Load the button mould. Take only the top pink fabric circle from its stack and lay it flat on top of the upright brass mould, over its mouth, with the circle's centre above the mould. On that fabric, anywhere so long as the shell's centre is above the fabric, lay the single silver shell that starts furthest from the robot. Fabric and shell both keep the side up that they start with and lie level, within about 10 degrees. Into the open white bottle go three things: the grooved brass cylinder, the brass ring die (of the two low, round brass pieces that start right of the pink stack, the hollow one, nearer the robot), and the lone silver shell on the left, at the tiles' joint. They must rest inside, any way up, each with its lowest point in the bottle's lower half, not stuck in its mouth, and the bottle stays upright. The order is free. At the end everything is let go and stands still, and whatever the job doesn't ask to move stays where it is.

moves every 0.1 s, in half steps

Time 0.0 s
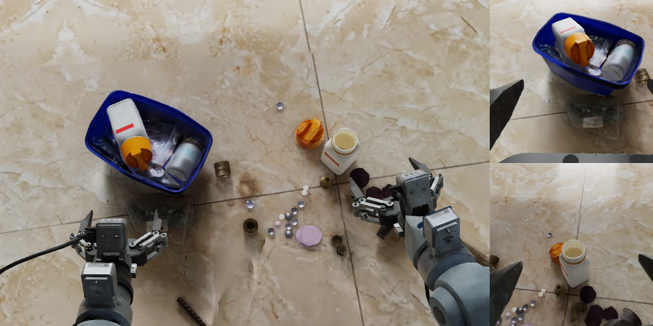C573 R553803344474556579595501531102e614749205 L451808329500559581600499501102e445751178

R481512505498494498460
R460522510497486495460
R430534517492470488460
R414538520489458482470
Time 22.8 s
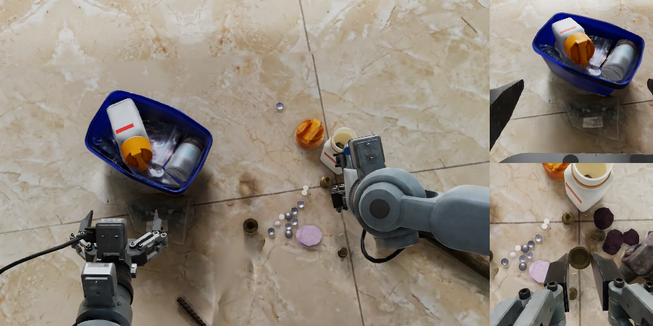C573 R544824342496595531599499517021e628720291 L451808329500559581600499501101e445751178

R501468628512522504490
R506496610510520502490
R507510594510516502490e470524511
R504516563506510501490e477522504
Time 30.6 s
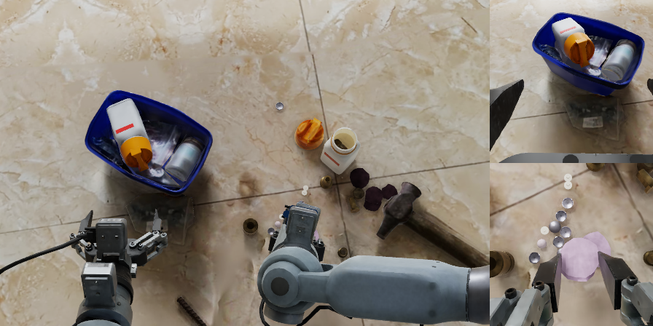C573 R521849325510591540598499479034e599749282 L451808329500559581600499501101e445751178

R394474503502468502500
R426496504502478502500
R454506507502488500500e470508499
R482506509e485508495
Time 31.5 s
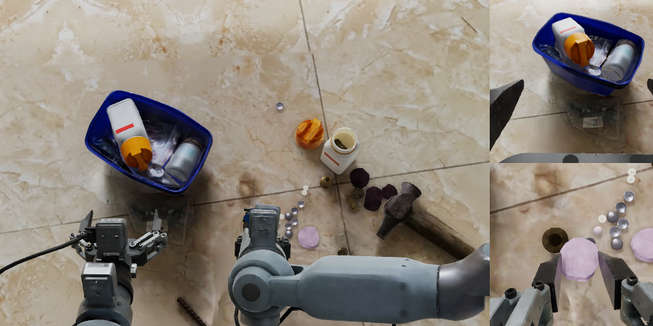C573 R508849325504591541600499493034e591751284 L451808329500559581600499501101e445751178

R497496504
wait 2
R517500505502512502500
R536504506502524502500
R562512504500538500500
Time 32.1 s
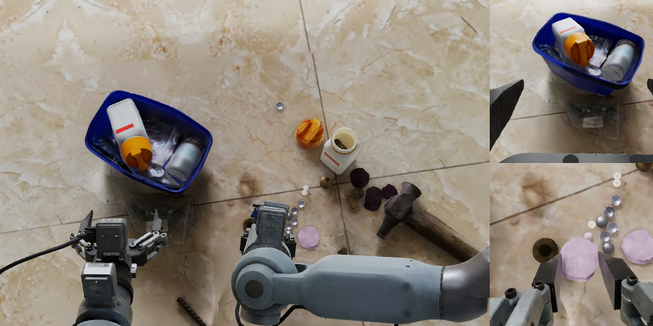C573 R512848327507590542598501481034e593751283 L451808329500559581600499501101e445751178

R575514502498546500500
R586522504498530500500
R590528507500510500500
R566534503
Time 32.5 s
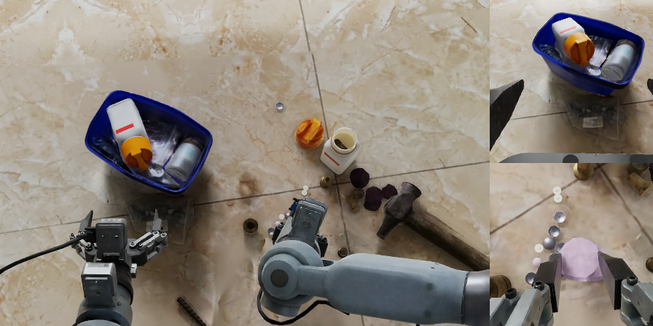C573 R528853329514590541594501465034e599751279 L451808329500559581600499501101e445751178

R531534497
R509528495
R509524495
R503514494
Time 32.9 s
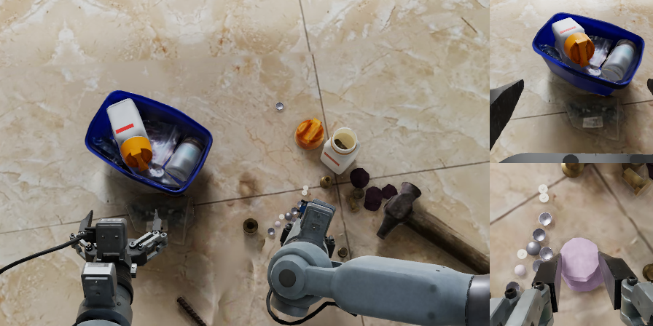C573 R530857330514590541594501465034e601751278 L451808329500559581600499501101e445751178

R503508494
R503504494
R503504494
R501504494
R501504494
R503502496
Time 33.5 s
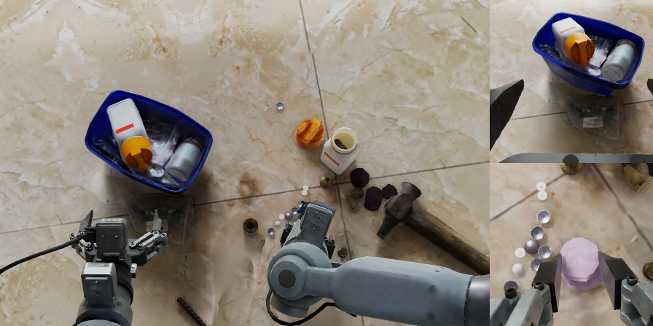C573 R530857329514590540594501465034e600751278 L451808329500559581600499501101e445751178

R503502496
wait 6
R500502500
R500504498
R500504498
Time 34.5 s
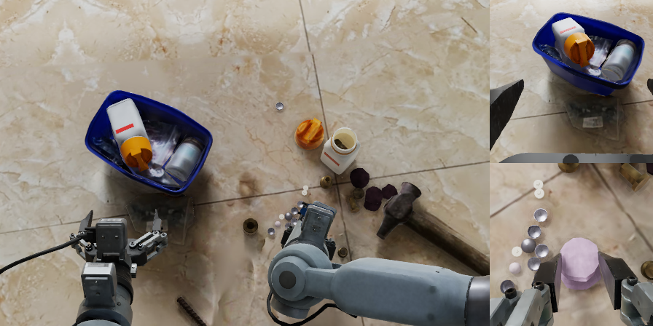C573 R531858328514591540594501465034e600752278 L451808329500559581600499501101e445751178

hold
R500500500500500500514
R500500500500500500508
hold
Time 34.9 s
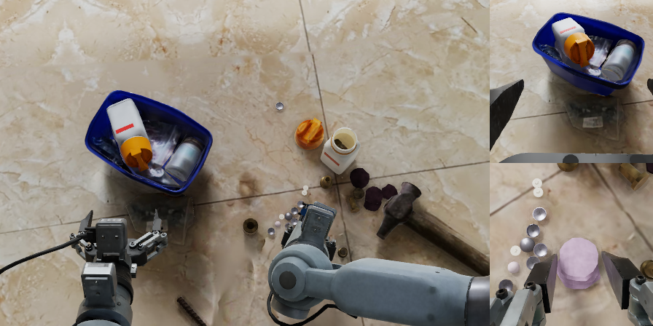C573 R531858328514591540594501465043e601751278 L451808329500559581600499501101e445751178

hold
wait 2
R500488502500494500500
R500476502500490500500
R499478504500482500500
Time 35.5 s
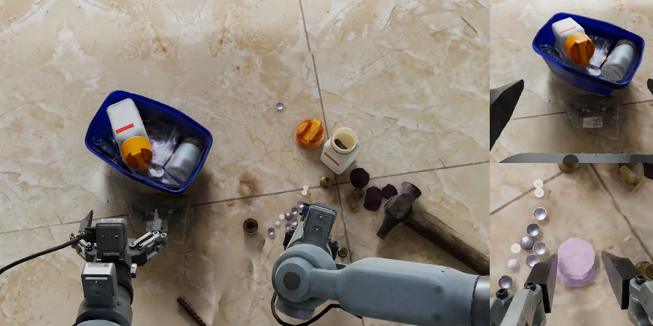C573 R531856328513591540595500469042e603750278 L451808329500559581600499501101e445751178

R495488505500474502500
R497494504500472502500
R499494504500472500500
R497494504500472500500
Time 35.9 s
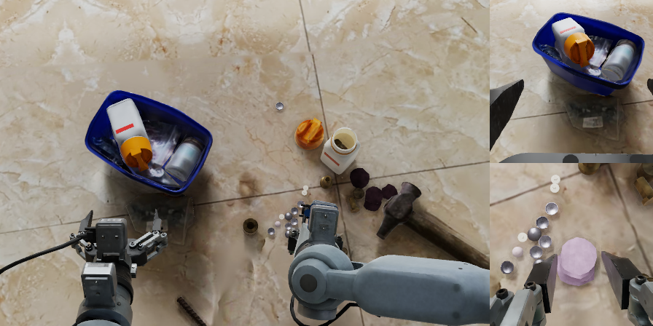C573 R530856328504591541599501489042e608747280 L451808329500559581600499501101e445751178

R499494504500472502500
R499494504500470502500
R501494504500470500500
R499494504500472500500
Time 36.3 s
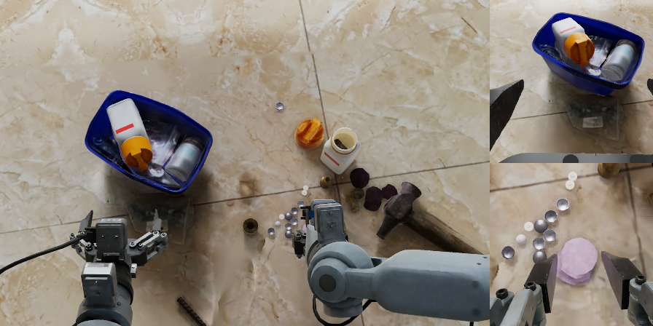C573 R530855328495592540600502509042e614742282 L451808329500559581600499501101e445751178

R499494504500472500500e524482502
R499494504500470500500e524482502
R500496502500472502500
R499494504500466502500
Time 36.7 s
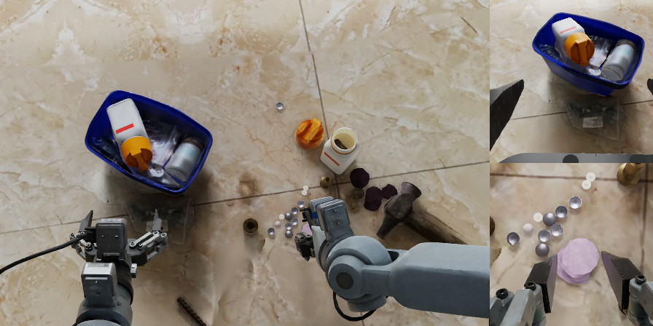C573 R530855328485592537595503531042e618738283 L451808329500559581600499501101e445751178

R501494504500462502500
R503494507500454500500
R503494505500444500500
R507494507500442500500
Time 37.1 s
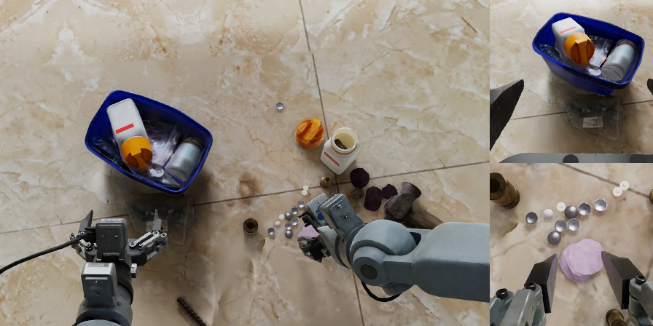C573 R529854327471592528577505563042e622730288 L451808329500559581600499501101e445751178

R512496510498444500500
R511498510498450500500
R512498514500454498500
R511498510500466498500
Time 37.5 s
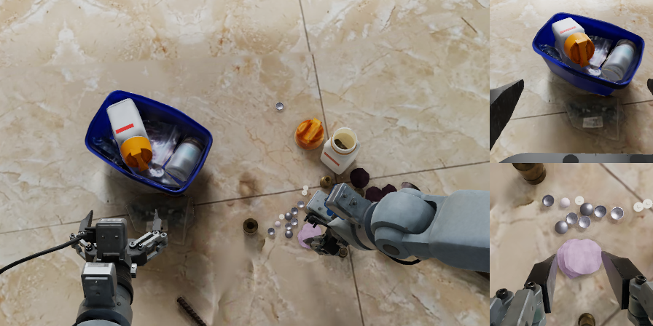C573 R530854327463592514550507586042e622723294 L451808329500559581600499501101e445751178

R507498509502476500500
R501498506502484500500
R503500507500492498500
R499498506
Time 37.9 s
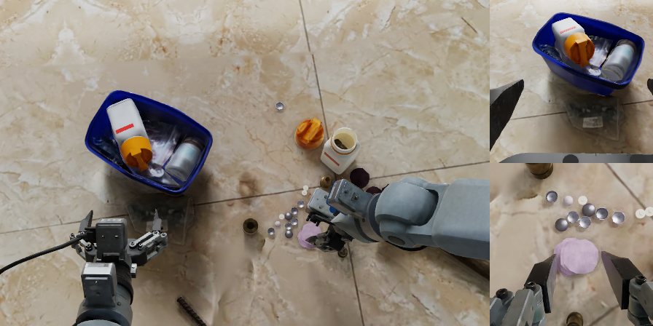C573 R531854327461592511542507591042e621721297 L451808329500559581600499501101e445751178

R501498504
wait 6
R500512500
R500524500
R500526498
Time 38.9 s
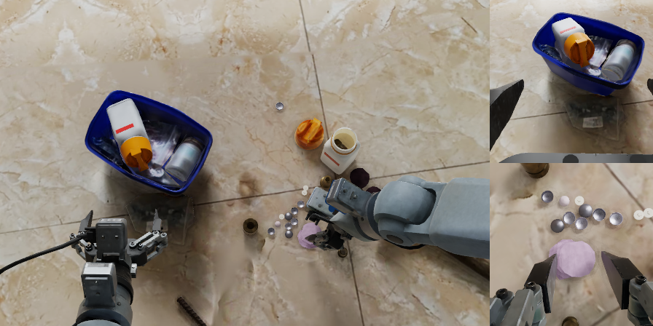C573 R530856328462592511541506591042e620722297 L451808329500559581600499501101e445751178

R502522498
R500512498
R500506498
hold
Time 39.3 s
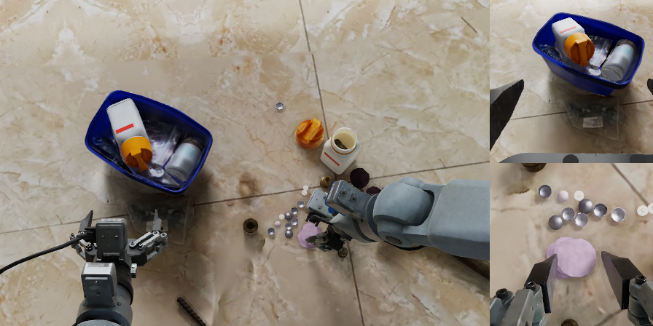C573 R531858328462592511541506591042e619723297 L451808329500559581600499501101e445751178

hold
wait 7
R500502500
hold
R500504500
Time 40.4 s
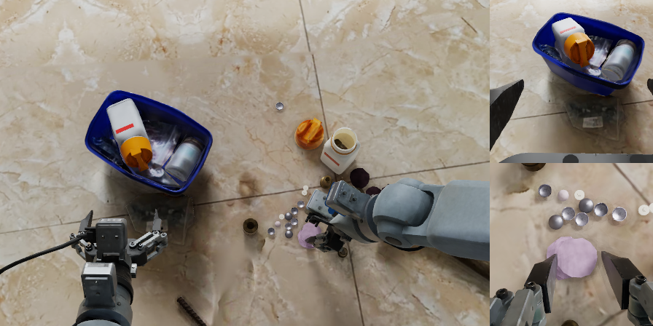C573 R531858328462592511541506591042e619723297 L451808329500559581600499501101e445751178

R500504498
hold
hold
hold
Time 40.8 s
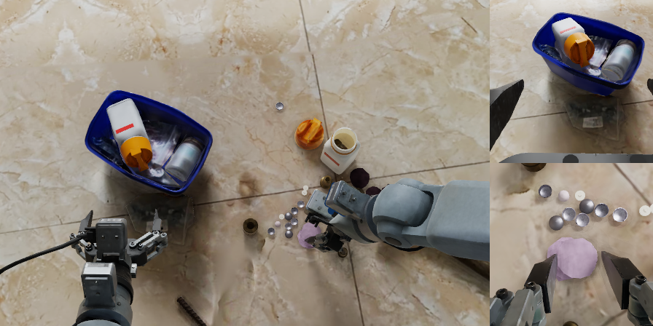C573 R530858328461592511541506591042e619723297 L451808329500559581600499501101e445751178

hold
R502502500500500500486
R502502500500500500486
R502502500500500500490
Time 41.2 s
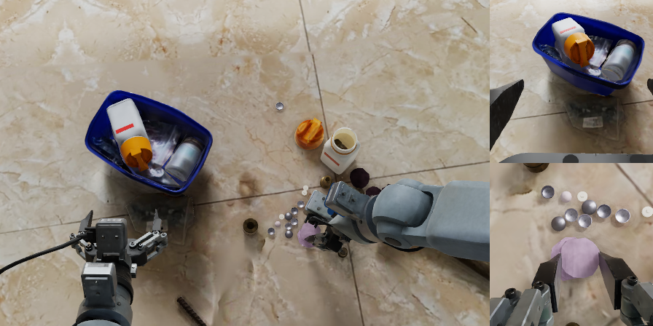C573 R530858328461591511541507591034e619723297 L451808329500559581600499501101e445751178

R504502503500502500495
R504502503500502500495
R506502501500500498495
R506502501500500498505
R506502501
R506502501
R506502501
R506502501
R506502501
R506502501
R506502501
R506498501
R506492501
R506484501
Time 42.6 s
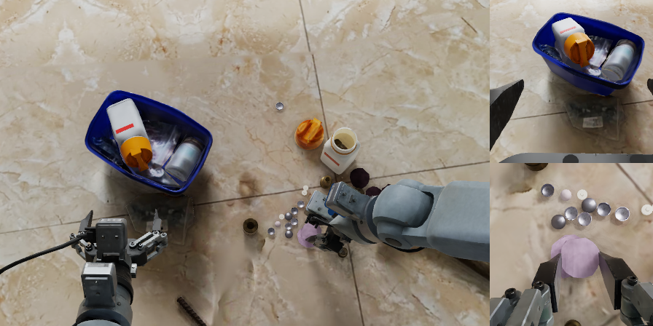C573 R531858327462592511541507591034e619723297 L451808329500559581600499501101e445751178

R502478502
R495482505
R495490505
R497494504
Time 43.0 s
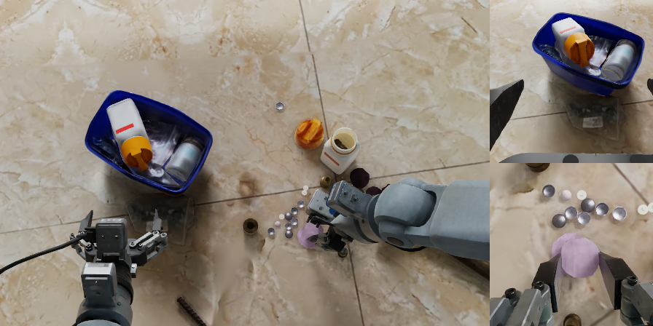C573 R531856327462592511541506591034e620722297 L451808329500559581600499501101e445751178

R497494504
R495494503
R497496504
R497496504
hold
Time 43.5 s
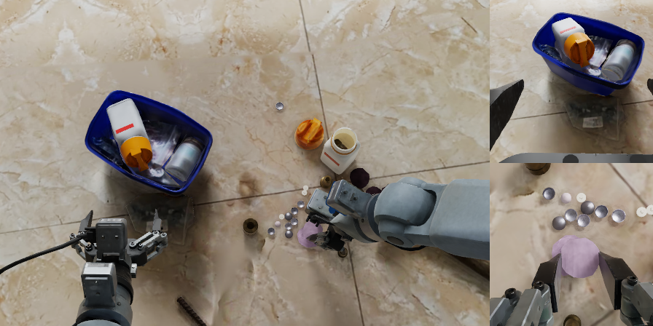C573 R531855328462592511541506591034e620722297 L451808329500559581600499501101e445751178

hold
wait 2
R486486500498508502500
R470470499497516504500
R438456496495524505500
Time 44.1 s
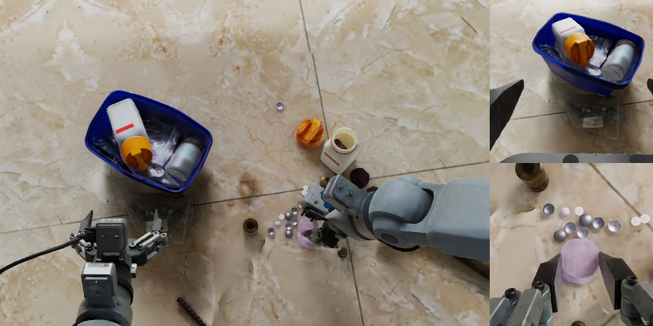C573 R527851329462592513549508587034e620722297 L451808329500559581600499501101e445751178

R417454488491532507500
R409468489491530507500
R419486488493524507500
R446506493495516503500
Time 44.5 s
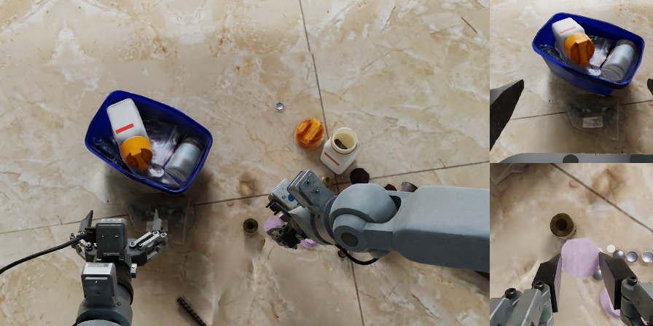C573 R511846327462591516565514575034e615728296 L451808329500559581600499501101e445751178

R468516495498510502500e469510513
R490514500e482498513
R502506500
R504502503
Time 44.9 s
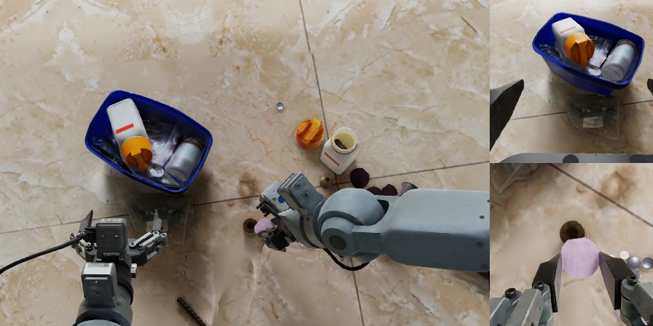C573 R508847327462591516567515572034e612729298 L451808329500559581600499501101e445751178

hold
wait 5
R480504509
R459506517
R461514516
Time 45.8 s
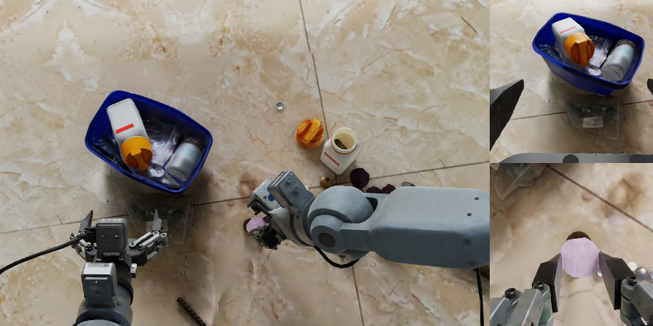C573 R504849328462591516567515573034e608730299 L451808329500559581600499501101e445751178

R477522514
R495524507e478500512
R498520498e484496511
R502512500
